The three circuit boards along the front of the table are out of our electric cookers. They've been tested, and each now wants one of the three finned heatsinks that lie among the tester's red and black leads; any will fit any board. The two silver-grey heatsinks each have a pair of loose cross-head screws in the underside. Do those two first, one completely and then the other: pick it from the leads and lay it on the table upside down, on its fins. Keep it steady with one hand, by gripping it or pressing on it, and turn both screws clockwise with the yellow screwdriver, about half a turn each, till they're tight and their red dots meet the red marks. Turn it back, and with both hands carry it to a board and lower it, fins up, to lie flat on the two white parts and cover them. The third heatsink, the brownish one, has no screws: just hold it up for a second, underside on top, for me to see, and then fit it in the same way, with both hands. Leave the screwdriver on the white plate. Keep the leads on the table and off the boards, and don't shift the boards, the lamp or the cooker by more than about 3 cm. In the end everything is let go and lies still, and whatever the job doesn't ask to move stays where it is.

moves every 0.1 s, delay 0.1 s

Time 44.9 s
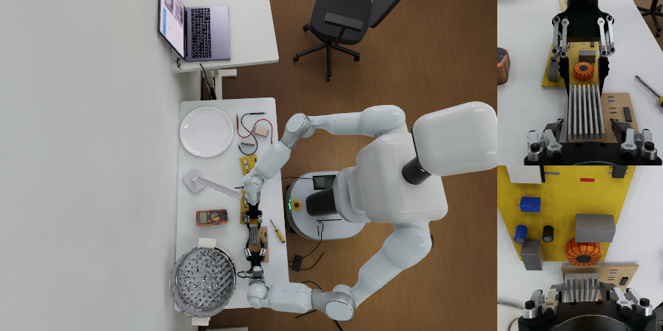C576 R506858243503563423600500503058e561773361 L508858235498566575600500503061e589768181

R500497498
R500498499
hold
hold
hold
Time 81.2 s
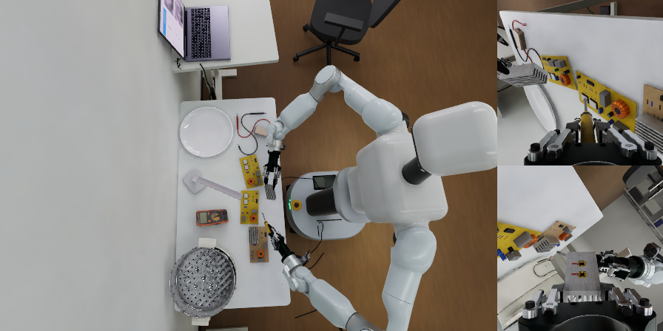C576 R525826296490515402586451483044e595764412 L524834252458552574496581441017e605729158

R494493494497490526490 L494498501505493482490
R494494495498490526490 L494499500504493482490
R492493495497490526490 L495499501505494482490e495503502
R492492495497489526490 L494499500505494482490e494504503
R492493495498494515490 L495501499505493481490
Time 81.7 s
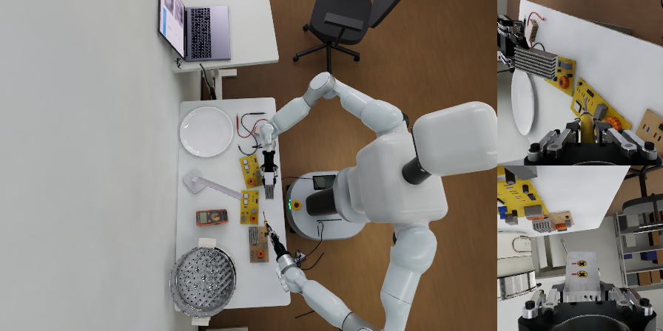C576 R526826295504511401600498504044e591768407 L523833252468558575533581451017e601729159

R492492494499499503490e501508494 L495500500505494481490
R496493496e505508497 L494500500504494482490
R497493496 L494500499504493482490
R498494496 L497502499505493481490
R498494496 L497504498505494481490
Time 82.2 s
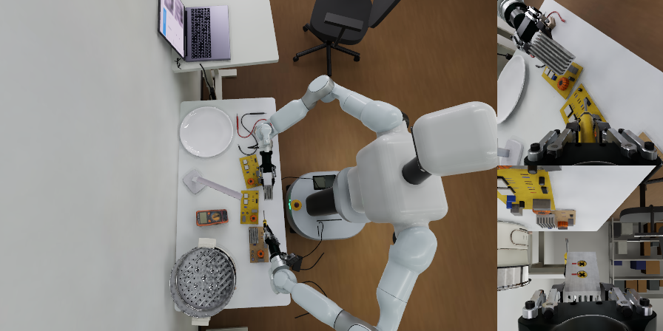C576 R524825294505511401600501505044e590771405 L521833253480560578566567465017e596730162

R498495497 L500505497505493483490
R498496498e506507498 L502506495506492484490e499511502
R499497499e507508498 L509509494509491484490e505516499
L509510494510489486490
R502501500 L515513491510489486490
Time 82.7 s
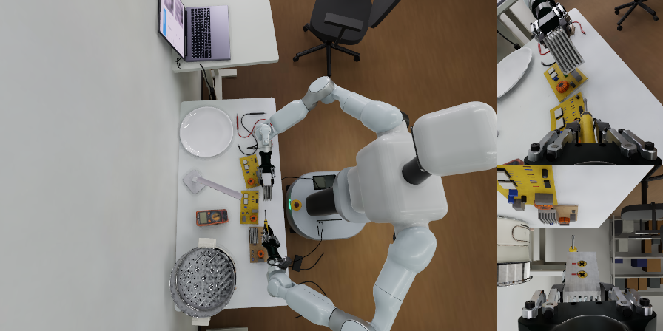C576 R523823294504510401600501505044e591772404 L523834253485554583586549483017e594733163

L518514492512489487490
L520517490512488487490e518521495
L521517490512488487490e521523495
Re506507498 L519514491512488487490
Re506507498 L519514492512488487490
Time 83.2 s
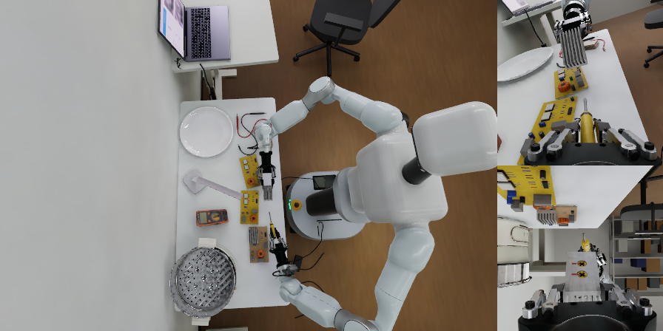C576 R524824294505510401600501505044e591773404 L533841249477537590596525514017e603743162

L518514492512488488490e532529497
L518514492512488488490
L514519493510490490490
L512524494507492492490
L505530497504495496490
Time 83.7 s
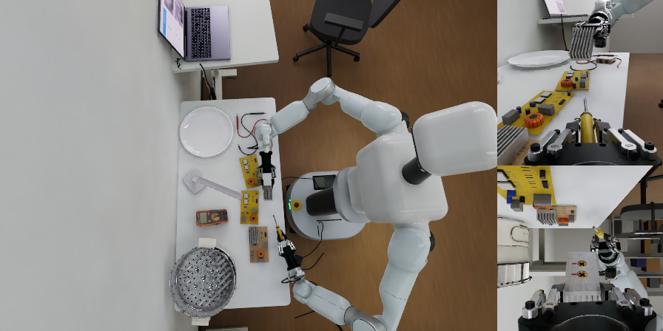C576 R524823294505510401600501505044e593774403 L540848246466525591594502535017e614757162

Re505506498 L503535499e515540517
Re506507497 L498527498
L498520496
L499510498
L499503500
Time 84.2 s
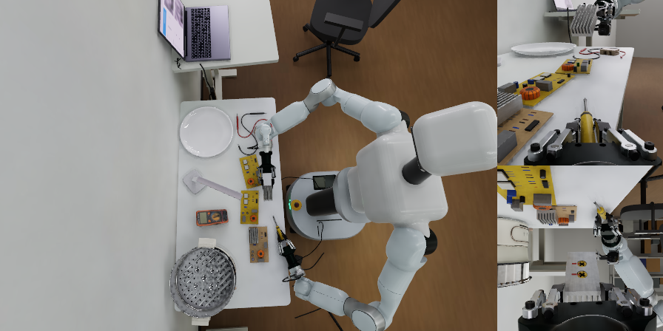C576 R524823294505510401600501505044e594775403 L541860245465524591593500536017e619769167

L499500500500500500520
L500500500500500500520
L500500500500500500516
hold
hold
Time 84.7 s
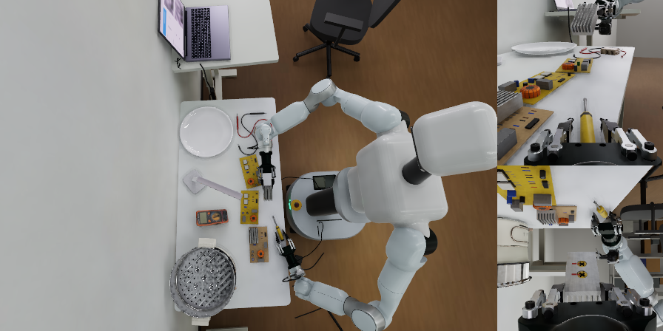C576 R524823294505510401600501505044e594776403 L541860245465524590593500536035e620768167

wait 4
L502486495
L504471489
L497465498501502500500e515486489
L492465514503505500500e509497497
L484465533505508501512
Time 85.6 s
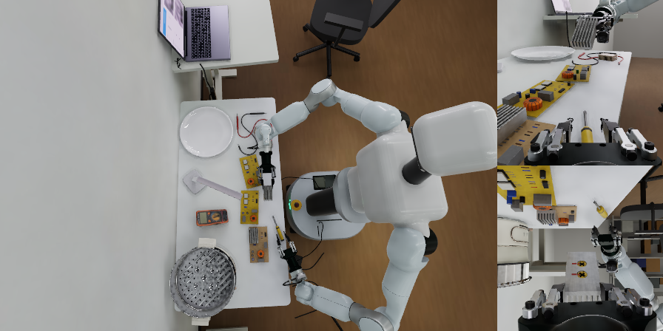C576 R524823294505510401600501505044e594776403 L541848245469523592595499532035e621765165

L479470544505511501512
L473468551505512502516
Re504505498 L472470548505512502511e472523524
Re504505498 L483482527503507502506e486517516
L491494507
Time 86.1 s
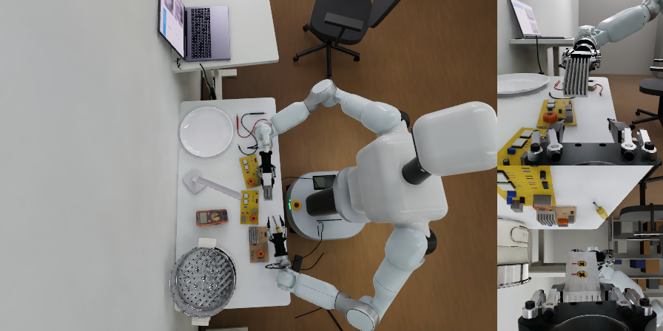C576 R524823294505510401600501505044e594776402 L531833267487514598599500514055e613771171

L500503496
L501502498
hold
hold
hold
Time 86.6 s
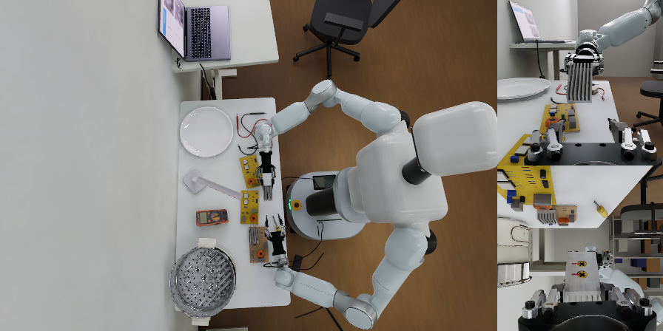C576 R523823294505510401600501505044e595777402 L531834266486515598599500514055e611773173

hold
L490489520502505500509
L480477540504510501509
L482479532503506502506
L492494508
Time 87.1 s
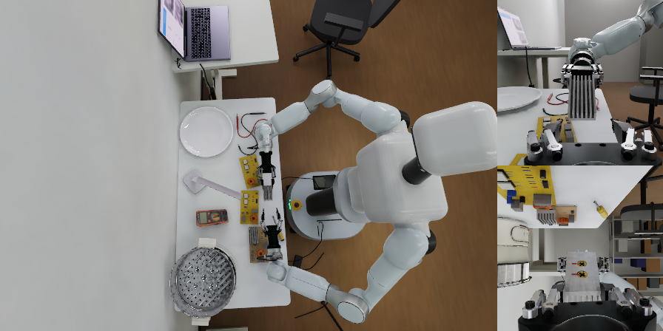C576 R524823294505510401600501505044e595777402 L526828277494511599600501506063e605775177

L500503498
L501501500
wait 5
L499502516
L499503531500501501500
L501501534
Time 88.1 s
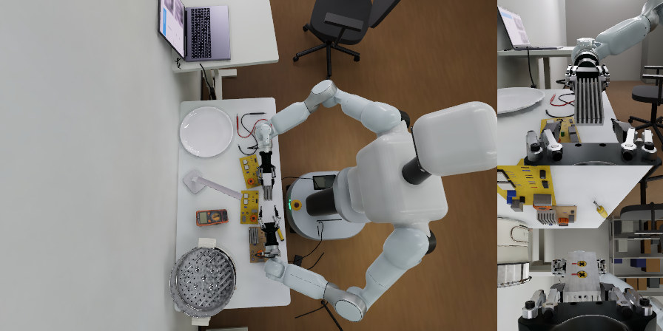C576 R524823294505510401600501505044e595777402 L525830279494513599600500506063e603776179

L499500526
L499501513500500500468
L501499505501501500468e502506505
L500500500500500500478e503505503
L499499500500500500488
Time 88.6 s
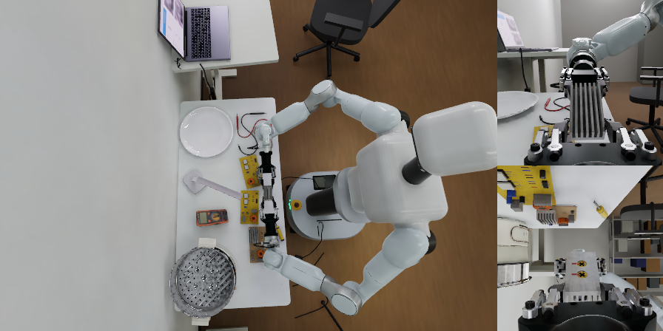C576 R524823294505510401600501505044e595777402 L525830288495512599600501505044e601779183

L499499500500500500488
L499499500500500500488
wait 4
R500501500500500500514
R500501500500500500513
R500501500500500500511
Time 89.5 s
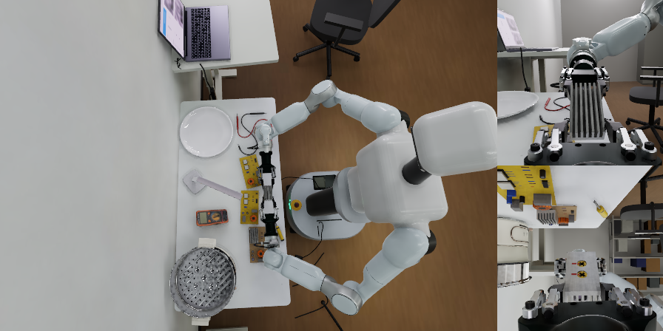C576 R524823294505510401600501505053e595777402 L525830288495513599600501505044e602779183

hold
hold
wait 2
R500501501506501501500 L500499500495500500490
R500503502512501501500 L500499499489500500490
R501499503514500501500 L501495499487501500490
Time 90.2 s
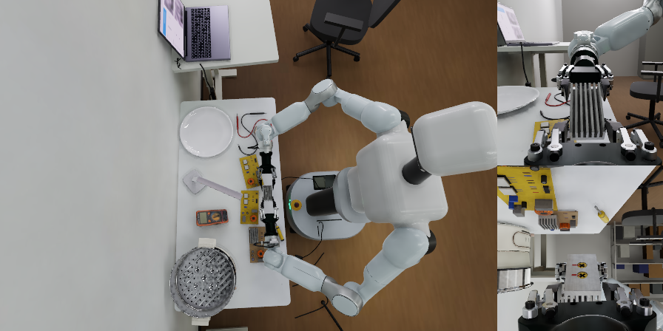C576 R524825293504518402600501504055e595775404 L525831288494521598600500506044e602777181

R500499504514500501500 L502494500487501500490
R501499503514499501500 L502494501487501499490
R500499503514499501500 L503495500487501499490
R499498503514500502500 L502495500487501500490
R500498503514500502500 L502495500487501500490
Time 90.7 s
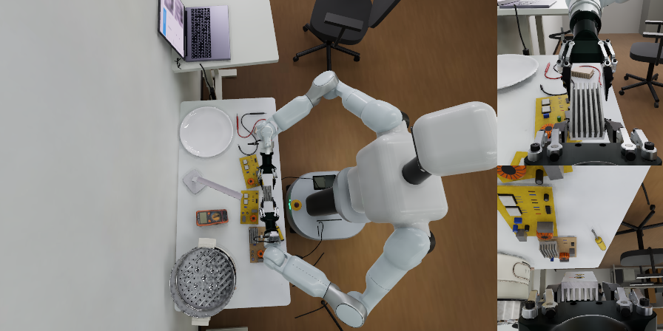C576 R523827294503543410600500504055e593768409 L525829287496544589600500505044e600768175

R501499502514500501500 L502495501486501500490
R499499502514500501500 L502495501486501500490
R499498501514500501500 L501494501487501500490
R499497501514500502500 L501495501487501500490
R500496499508499502476 L501497501493500500490
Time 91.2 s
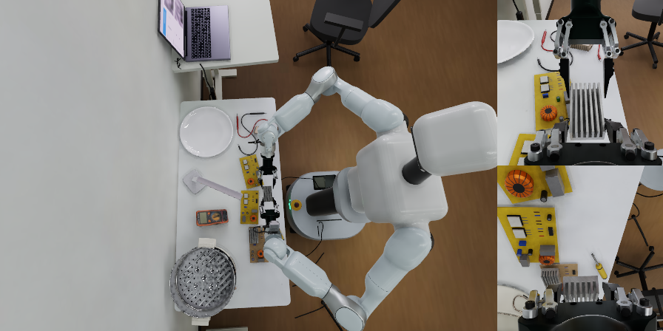C576 R524828296503564423600499503055e590763410 L525828286496564577600500505044e596763173

R500496498501499501475 L502497503
R500500500500500500483 L501502499
R501500499500500500488e498496501 L500502498
R501500499500500500487e498496501 L500502498
R501499500500500500487 L500501499
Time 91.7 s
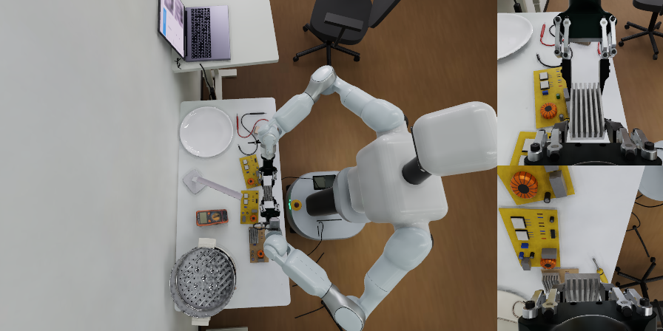C576 R523828295502567426600500503044e588762409 L525827287497566575600500504044e594762174

hold
hold
R482511498 L481513497499502500490
R462524496500502500490 L461526495499503500490
R452531494500504500490 L451532493499502500490e470516535
R453531492500504500490e469505470 L452533492499502499490e470515538
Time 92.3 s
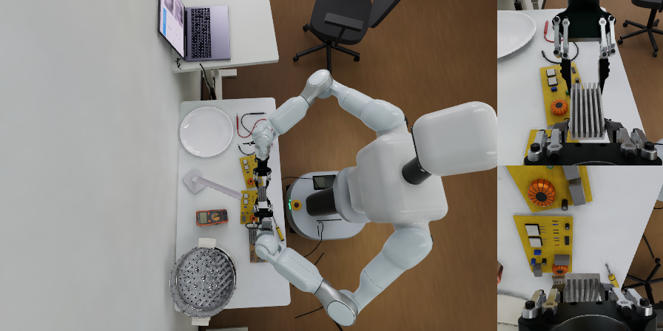C576 R512835295500567425600501501044e582764404 L513835287499567575600501500044e587764182

R458530493e469501470 L457532493
R461527494501502500490 L461530493500500500490
R472527494 L472529494
R480528495 L480530494
R490517497e488499486 L490519496
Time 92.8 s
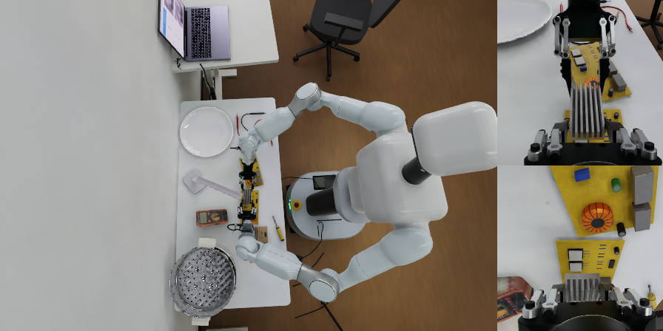C576 R496850293498567426600501498044e572766392 L497849285501566575600501498044e576769197

R496506497e493495495 L496507496
R497499499 L497500498
R497499500 L498500499
R498499500
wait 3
R500506500 L500507500
R500513501499500500490 L500512501
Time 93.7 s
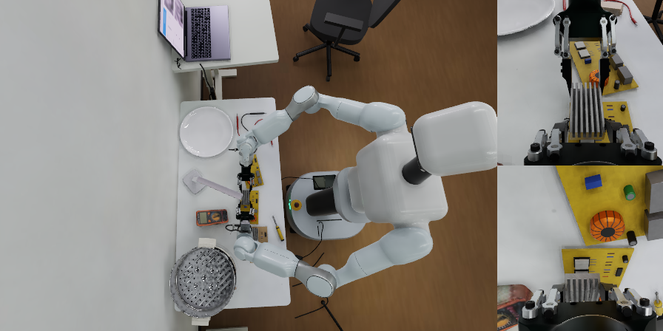C576 R495852293498567426600500498044e569767388 L496851285501567575600501498044e574770201

R502515500 L502514501
R503514500 L503513500
R501510500e495497497 L501509500
R501507500e495495498 L501507501
R500505501 L500505501
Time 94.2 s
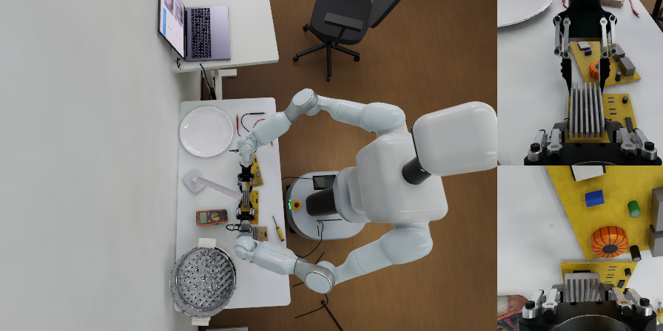C576 R495857293498566425600500498044e569767387 L496857285501567574600501498044e574771203

R500505500 L500505501
R501504500 L501504500
R501503500 L501502500
R501503500 L501502500499499500519
R501503500 L502502500499499500519
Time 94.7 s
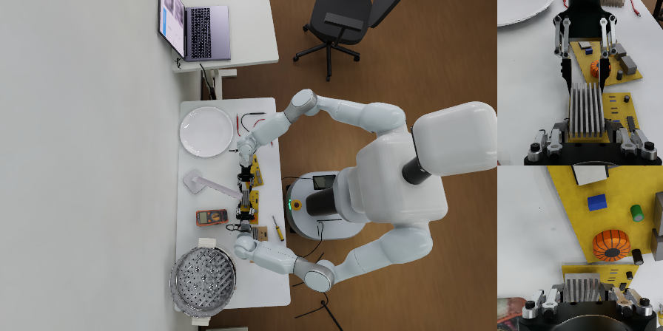C576 R495858293498566425600500498044e568767386 L495858285500567574600501500047e574772204

R502503500 L504501501500501500514
R502503500 L502500502
R502502500
R502502500
R502502500
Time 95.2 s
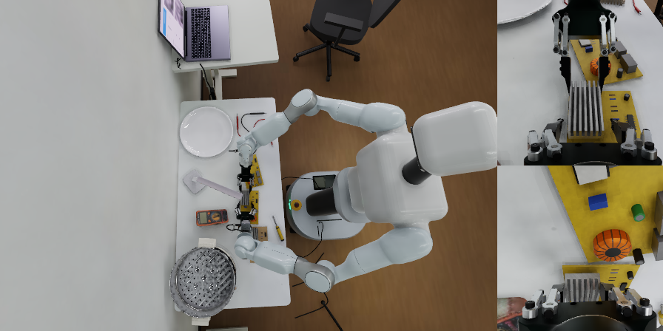C576 R495858293498566425600500498044e568767386 L496858285500567574600501499061e574772204

R502502501500499500519
R502502501500499500519
R500500500500500500515
R498498500
R498498500
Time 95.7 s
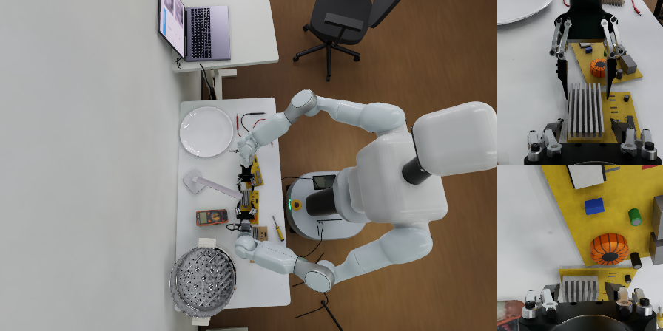C576 R495859293499567425600500498061e568767387 L496858285500567574600501499061e574771202

R499498500
R499498500
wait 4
R500490507 L500490493
R500480514 L500480486
R502477511500499501500 L502473477500499500500
R507480505 L506471475501499500500
R521487485500495500495 L514471464503498500500
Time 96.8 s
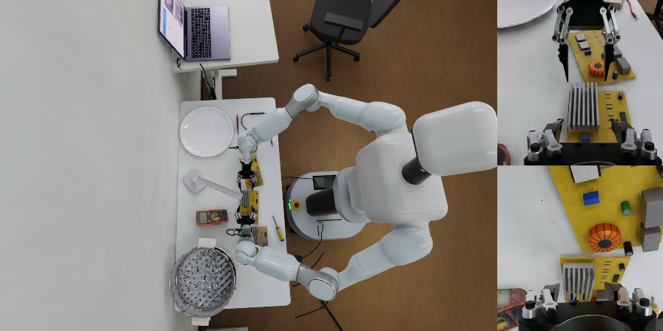C576 R497851295499566425600501500061e569764390 L498849276500567574600500500061e579768193

R529493471500493499495 L519470457504497501500
R538498457499490499491 L524473448504496500500
R543500449499489500493e491500488 L527472449504496500500
R546502446499489500491e489501484 L526472448504495501500e545489463
R546500447499489499493 L527471449505496501500e545488468
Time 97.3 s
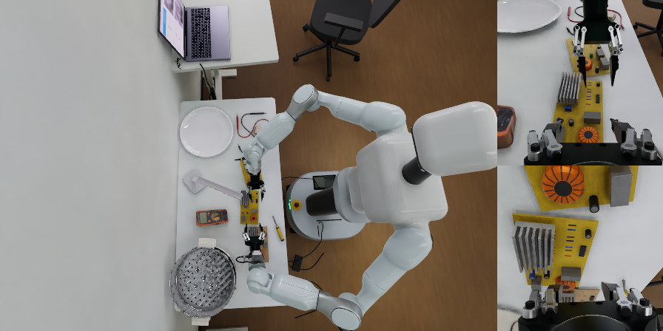C576 R515849276511565425599501515051e568764388 L509835249493562578600500509061e596761173

R544500447499489499491 L526471449505496501500
R545500446499489500493 L525472446504495500500
R547501445499489500491 L515484469502497500500
R548501445499488499493e485503466 L505496491
R530501466500493499500e488499477 L502499505
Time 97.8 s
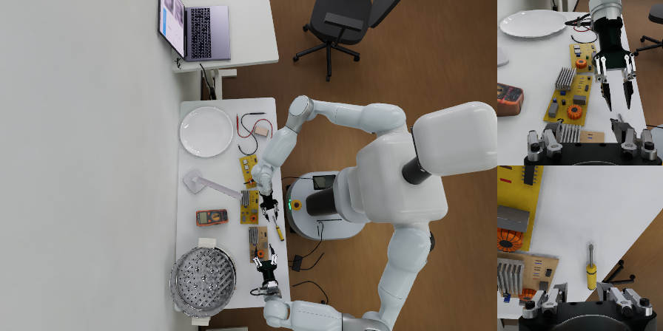C576 R537849251525564428594500533038e563767378 L518825230488558581599499515061e612754162

R510499487
hold
hold
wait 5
R503511489
R507522480
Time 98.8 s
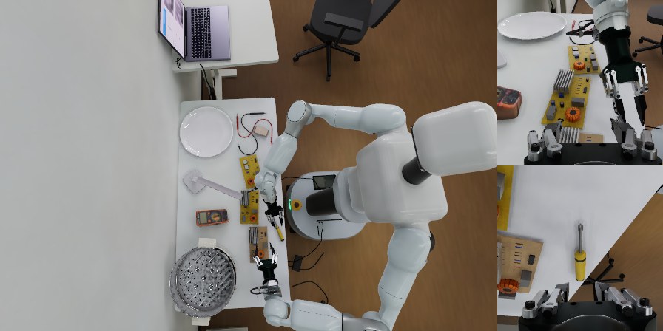C576 R539850246526564428594500534037e561767372 L518824231488557581599500514061e612754162

R509519483
R509517485
R505520484e497504481
R506520487e497503482
R504515492
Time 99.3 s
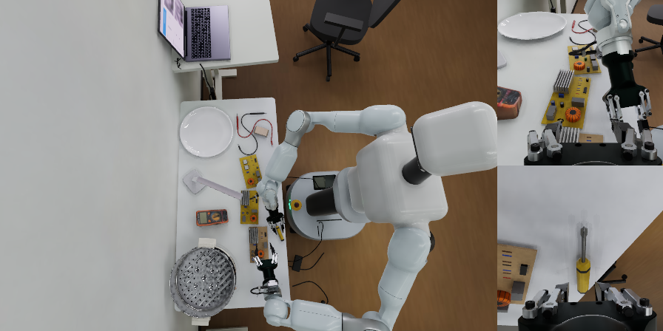C576 R543860238527564428594500535037e561771365 L518824231488557581599500514061e612754162

R500507496
R501504499
R500502500500500500471
R500501500500500500471
R500501500500500500481
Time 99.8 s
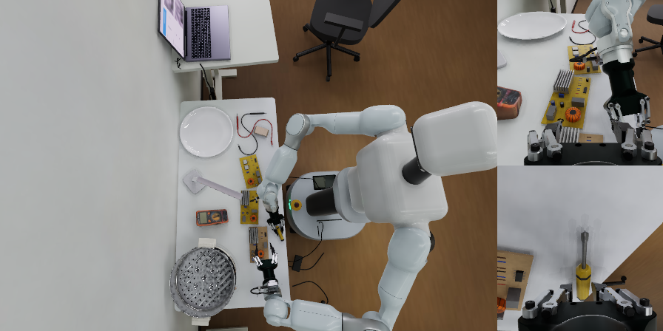C576 R542861237527564428594500535017e560771362 L518824231488557581599500514061e612754162

R500501500500500500491
R500501500500500500491
R500501500500500500491
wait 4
R500495501
R500489501
R500479500
R498470499
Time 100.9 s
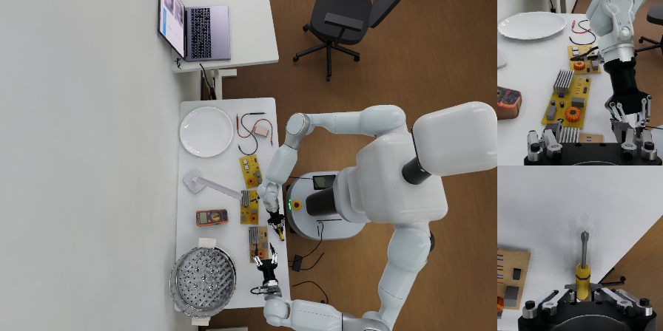C576 R543860237527565429594499535017e560771363 L518824231488557581599500514061e612754162

R497465499
R497463500
R497475500
R498488499
R499497500
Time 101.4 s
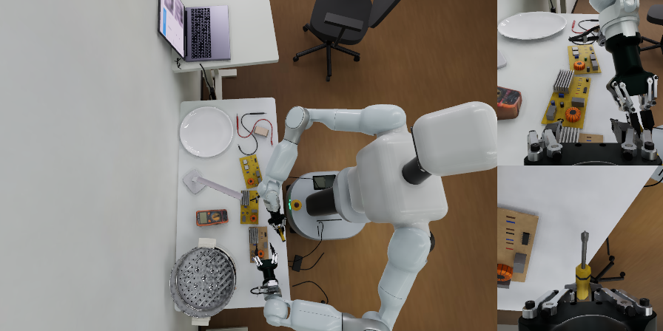C576 R543848237527565429594500535017e558766367 L518824231488557581599500514061e612754162

R500497500
R500496500
R500496500
R499497499
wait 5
R484500522500509500490
R468500544500517500490
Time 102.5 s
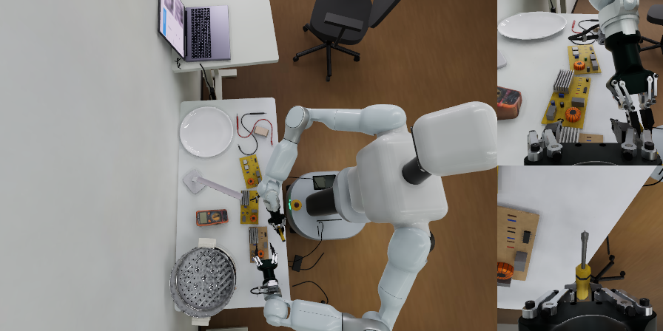C576 R541846238524564427595500531017e560765372 L518824231488557581599500514061e612754162

R460503560500521500490
R460504562500522500490
R462503560501522499490
R463503560501521499490
R463502559500521500490
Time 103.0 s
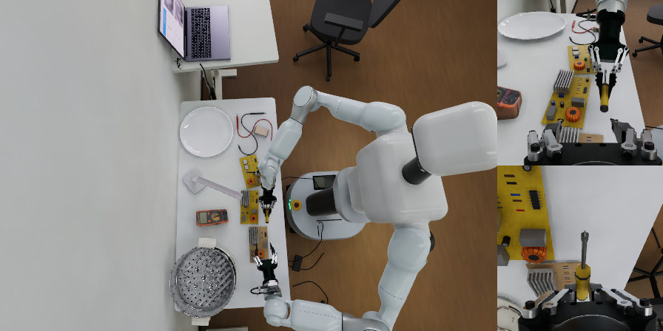C576 R521846264497564423600500497017e570764391 L518824231488557581599500514061e612754162

R463504560500521500490
R464504560501521499490
R463503559501521499490
R463501558500521500490
R463502558500521500490
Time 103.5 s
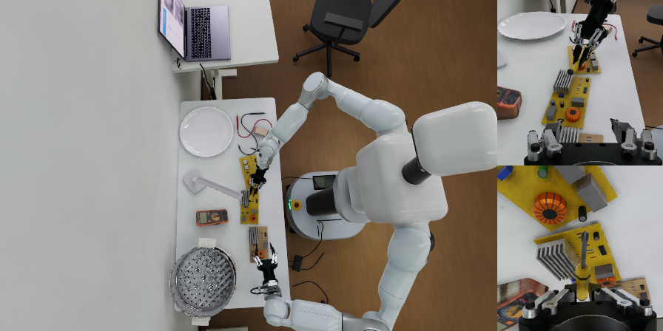C576 R499845295466563430590500456017e582761405 L518824231488557581599500514061e612754162

R464503558501521499490
R463504559501521499490
R463503558501521500490
R463503559501521500490
R464502557500521500490
